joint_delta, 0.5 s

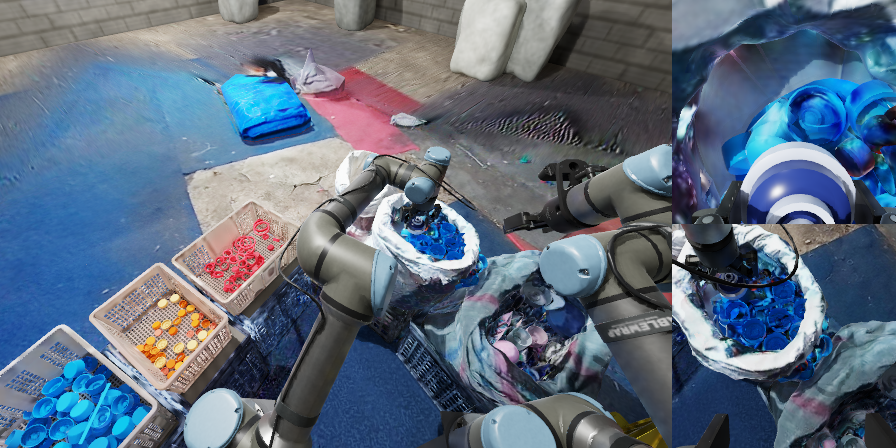R joints -76 -57 -111 -77 86 8, 385 -363 1091, 45 3 -89, 9 -100 1, 88. L joints -119 -144 -43 -85 90 -38, 659 -210 787, 0 0 -100, 16 -99 0, 72. Camera -91 61 1606, 67 3 -74, 5 -100 1

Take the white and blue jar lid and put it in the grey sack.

R393283592512685065500 L538631342647346525460
